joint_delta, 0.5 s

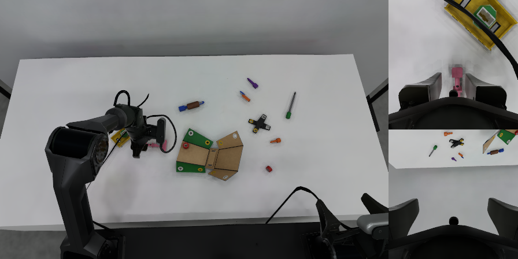R joints -3 2 -31 5 63 0, 99 -276 327, 87 15 -47, -13 99 9, 99. L joints -13 125 -68 1 38 82, 345 229 34, -2 0 -100, 99 -10 -2, 34. Camera 20 38 954, 38 2 -93, -1 -100 -2

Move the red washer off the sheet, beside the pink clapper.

L399506416503569237502
